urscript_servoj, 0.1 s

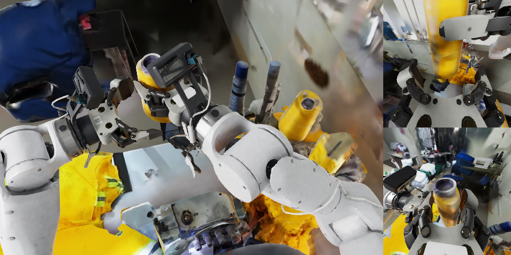R joints -17 -69 48 -113 -49 32 58, 538 6 608, 87 49 -8, 49 -87 0, 66. L joints 36 -76 -79 -87 18 -45 -57, 522 22 535, 26 -97 0, -97 -26 0, 121. Camera 167 18 1061, 48 -11 -87, -22 -98 0
servoj([-0.3015, -1.2072, 0.8300, -1.9637, -0.8535, 0.5532, 1.0180]) # right
rq_move(115) # right
servoj([0.6361, -1.3179, -1.3732, -1.5196, 0.3105, -0.7844, -0.9903]) # left
rq_move(0) # left

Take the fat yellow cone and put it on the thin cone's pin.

servoj([-0.3011, -1.2334, 0.8257, -1.9617, -0.8750, 0.5618, 1.0251]) # right
rq_move(201) # right
servoj([0.6291, -1.3236, -1.3626, -1.5141, 0.3227, -0.7794, -0.9826]) # left
